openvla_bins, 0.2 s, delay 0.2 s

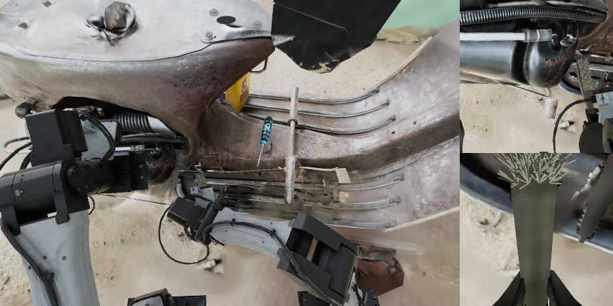R -65 203 805, -7 14 99, 97 -20 10, 17. L -229 36 548, -3 -3 100, 100 -6 2, 98. Camera 1068, -1 -48 -88

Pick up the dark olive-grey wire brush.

127 128 129 128 127 129 0 128 128 128 128 128 128 255
